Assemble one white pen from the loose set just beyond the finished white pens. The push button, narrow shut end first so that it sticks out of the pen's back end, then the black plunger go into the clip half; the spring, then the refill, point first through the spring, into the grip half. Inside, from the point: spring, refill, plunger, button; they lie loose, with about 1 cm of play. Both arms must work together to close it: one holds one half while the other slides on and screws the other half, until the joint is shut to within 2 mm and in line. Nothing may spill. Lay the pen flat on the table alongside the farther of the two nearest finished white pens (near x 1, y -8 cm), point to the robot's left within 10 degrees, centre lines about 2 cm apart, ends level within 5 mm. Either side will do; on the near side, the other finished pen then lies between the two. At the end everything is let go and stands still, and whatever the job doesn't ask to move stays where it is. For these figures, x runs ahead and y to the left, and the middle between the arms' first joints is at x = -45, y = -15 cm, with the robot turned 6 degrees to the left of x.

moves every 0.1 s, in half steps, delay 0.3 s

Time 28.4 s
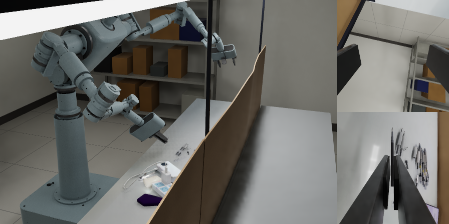C520 R496693695562568539577437486004e432612581 L599638850537568563408517536088e524547864

L413664201482548538500e532600335
L436594332489526521500e512562409
L412592337485524524500e500564416
L357626262477536535500e490594379
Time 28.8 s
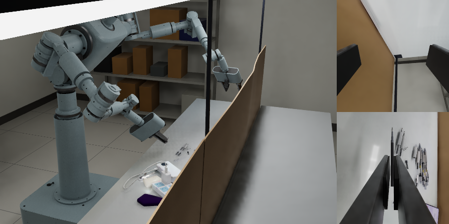C520 R496693695562568539577437486004e432612581 L593668788537584539425502567088e535561832

L393582348485522524500e490564422
L387568364485518524500e482560431
L337584313479526532500e470582407
L308580316477526535500e460586406
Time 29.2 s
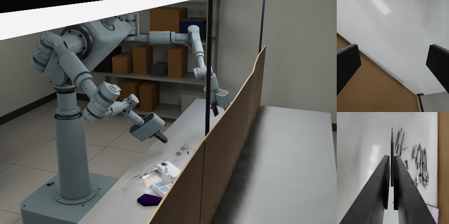C520 R496693695562568539577437486004e432612581 L571688752526594523439497580088e534578810

L336556357480518528500e463568430
L379534399487512520500e468548449
L428518443492508514500e480526469
L472506480497502505500e494510490
